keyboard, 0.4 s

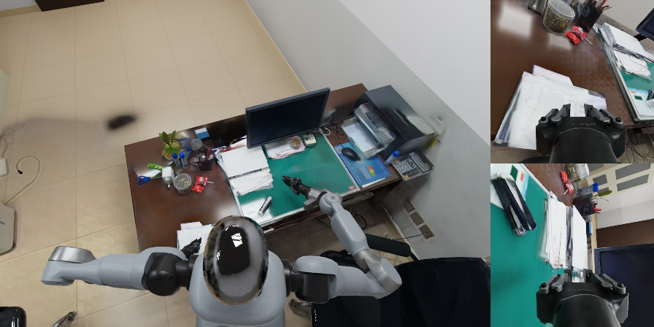R 212 1219 643, -63 40 67, -14 -90 40, 22. L -231 1298 339, 24 66 71, 87 -47 15, 27. Camera 1357, 0 86 52, 100 0 0

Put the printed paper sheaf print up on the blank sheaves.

R> d44 r10 s10 L> d4 f3 s15 i1 e1 l8 x2
